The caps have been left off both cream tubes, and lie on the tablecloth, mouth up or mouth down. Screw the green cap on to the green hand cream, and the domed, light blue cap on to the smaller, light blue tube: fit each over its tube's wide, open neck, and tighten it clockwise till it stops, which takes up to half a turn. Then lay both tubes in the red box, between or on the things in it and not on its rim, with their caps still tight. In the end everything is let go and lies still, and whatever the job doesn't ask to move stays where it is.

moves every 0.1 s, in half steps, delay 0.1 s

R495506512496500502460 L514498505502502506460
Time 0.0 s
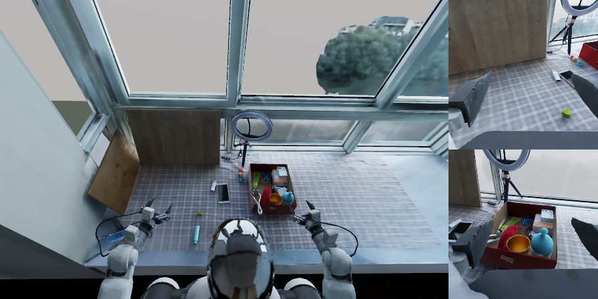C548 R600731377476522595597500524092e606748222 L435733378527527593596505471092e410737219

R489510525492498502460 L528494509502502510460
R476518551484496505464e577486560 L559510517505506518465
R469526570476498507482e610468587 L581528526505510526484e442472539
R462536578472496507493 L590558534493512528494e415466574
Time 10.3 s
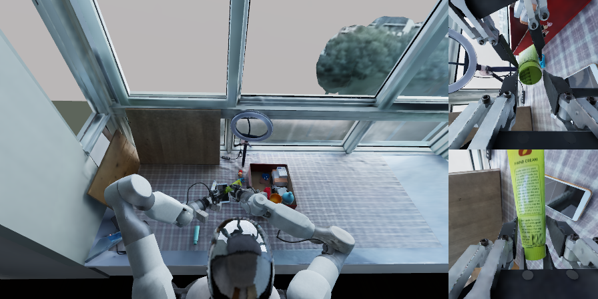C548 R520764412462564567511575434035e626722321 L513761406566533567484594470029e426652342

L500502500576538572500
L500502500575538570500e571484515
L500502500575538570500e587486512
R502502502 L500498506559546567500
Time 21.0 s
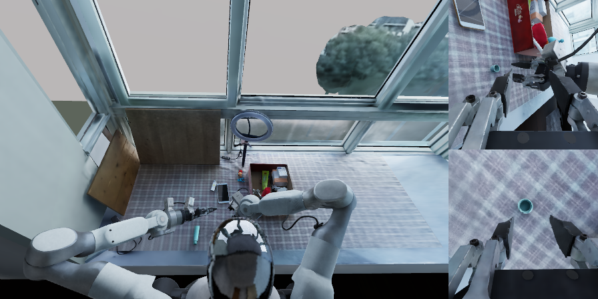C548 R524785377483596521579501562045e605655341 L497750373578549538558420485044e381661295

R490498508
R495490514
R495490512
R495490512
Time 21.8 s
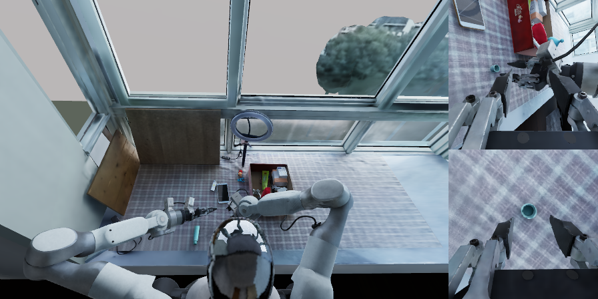C548 R523786378482596521579501562045e604657342 L497750373578549538558420485044e381661295

hold
hold
R496518502
R492536504
R492548502
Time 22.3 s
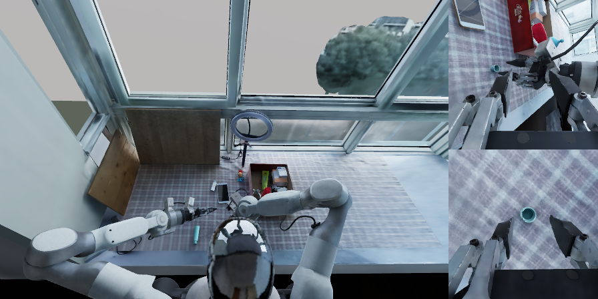C548 R522788379482596522579500562045e603658343 L497750373578549538558420485044e381661295

R494550504
R498534502
R502518498
R502506500
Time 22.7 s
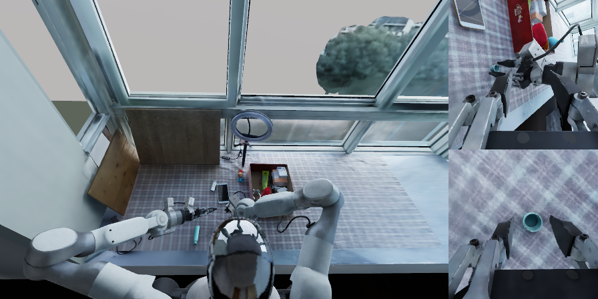C548 R521795380482596522579501562045e600663346 L497750373578549538558420485044e381661295

R502504498
R502504496
R502504496
R502504496
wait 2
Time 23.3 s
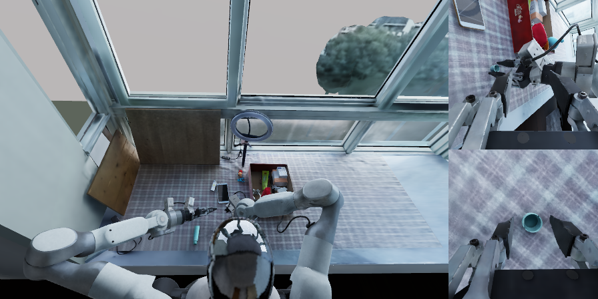C548 R521795380482596522579501562045e600663346 L497750373578549538558420485044e381661295

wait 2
R500500500500500500460 L500500500500500500493
R500500500500500500460 L500500500500500500493
R500500500500500500465 L500500500500500500495
R500500500500500500477
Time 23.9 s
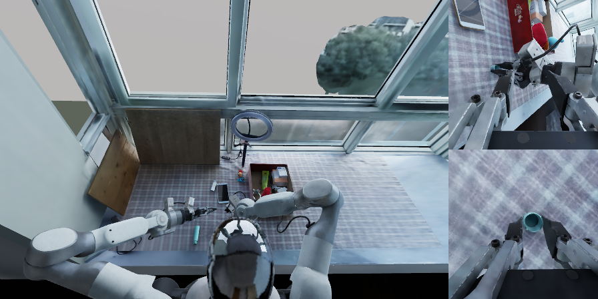C548 R521796380482596522579501562024e600663346 L497750373578549538558420485038e381661294

R500500500500500500477
R500500500500500500477
hold
R498488498498498502490 L496498500500500496500
R496476496 L494498498500500492500
R488450499501490514490 L484500499497500486500
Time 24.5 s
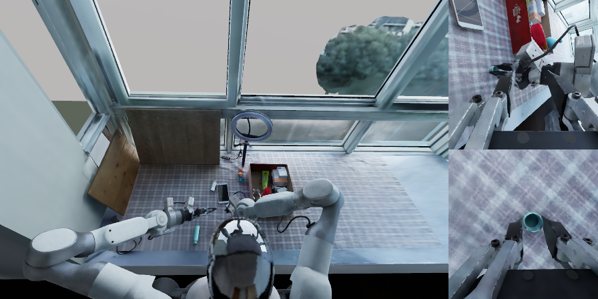C548 R521795379481596521578502562024e601663345 L497749373579548538556418485038e380662294

R478430495501480524490 L478500499495502480500
R478424497502474534490 L472502501495500476500
R470426497500468542490 L470502503495500474500
R472432499502468544490 L468502502493502474500
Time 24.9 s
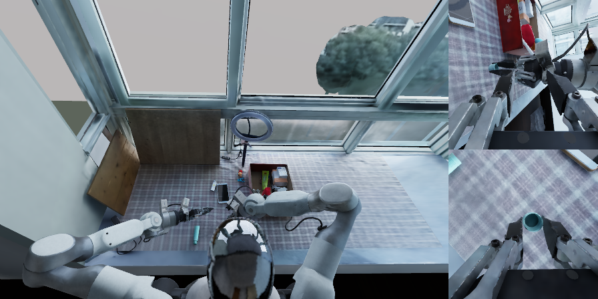C548 R515781377459590515564516575024e612660338 L494748372587535535542410487038e378667291

R472434507506470544490 L468500504495502474500e494530502
R470438505506472546490 L468500504495502474500e498528510
R470440507508472546490 L468500504493504474500
R468442508510474546490 L470500503493504476500
